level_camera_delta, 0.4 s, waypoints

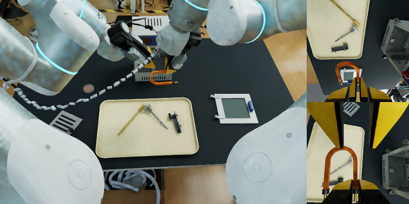R 53 618 626, -34 94 7, -14 -12 98, 7. L -1 565 611, 59 79 19, -14 -13 98, 27. Camera 857, 1 79 62, 100 -1 0

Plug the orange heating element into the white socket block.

R500500500500500500493 L522550509499501500493
